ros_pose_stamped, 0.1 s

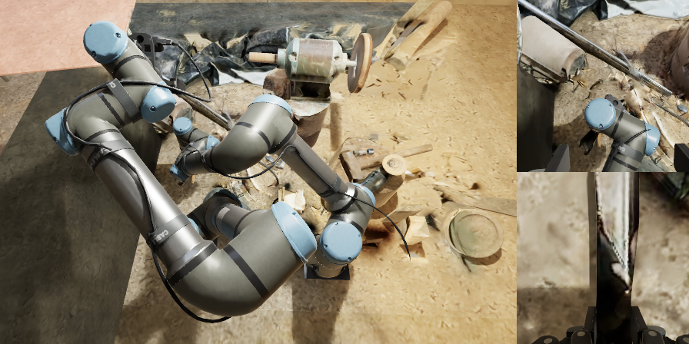R 452 325 37, 0 0 -100, -71 -70 0, 31. L 379 296 597, 46 -3 -89, -3 -100 1, 87. Camera -197 4 1206, 47 1 -88, 3 -100 1
right_pose: {position: {x: 0.4516, y: 0.3255, z: 0.0366}, orientation: {x: 0.923, y: -0.385, z: -0.001, w: 0.001}}
right_gripper: {position: 0.0308}
left_pose: {position: {x: 0.3786, y: 0.2958, z: 0.5973}, orientation: {x: 0.971, y: -0.013, z: 0.238, w: 0.011}}
left_gripper: {position: 0.0875}

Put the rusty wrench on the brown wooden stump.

right_pose: {position: {x: 0.4524, y: 0.3214, z: 0.0917}, orientation: {x: 0.923, y: -0.385, z: 0.000, w: -0.002}}
right_gripper: {position: 0.0000}
left_gripper: {position: 0.0876}
